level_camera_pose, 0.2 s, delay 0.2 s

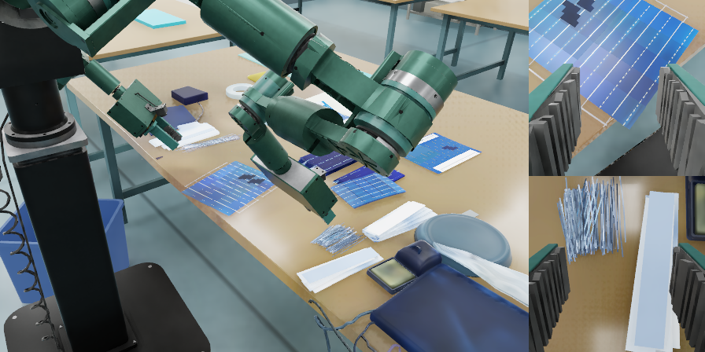R 109 540 761, 47 81 34, 59 -1 -81, 47. L -227 531 1052, 69 72 -3, -4 0 -100, 34. Camera 681, 0 52 86, 100 0 0
R527635440547581534559499419047 L443633513569572497496500400034

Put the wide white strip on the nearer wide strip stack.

done
